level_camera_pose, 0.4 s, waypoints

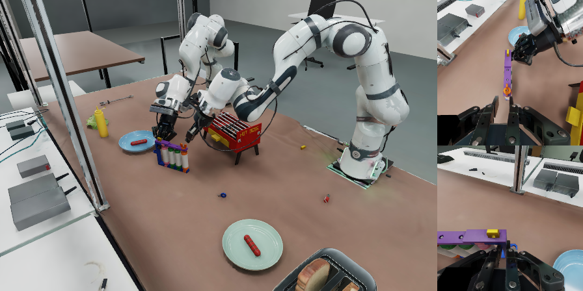R -279 709 1080, -29 71 -64, -91 1 42, 8. L -120 616 994, -47 86 19, 39 1 92, 20. Camera 806, 0 55 84, 100 0 0
R430677520471571436409501542008 L470654499453586519539501592020

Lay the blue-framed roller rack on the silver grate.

R430677520470571436409499542000 L473650498454586520540500592020
